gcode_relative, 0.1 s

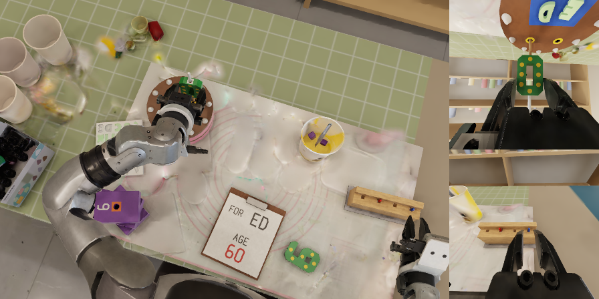R 267 -304 79, 91 8 -41, 8 -100 -1, 17. L 367 173 132, 81 9 -58, -11 99 0, 42. Camera 78 9 924, 24 8 -97, 31 -95 0

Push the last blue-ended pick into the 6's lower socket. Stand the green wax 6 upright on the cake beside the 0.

T1 G91 G1 X0.0 Y0.0 Z0.0 A0.0 B0.0 C0.0 S18.1
T2 G91 G1 X-0.3 Y0.3 Z-2.2 A0.0 B0.0 C0.0 S0.0
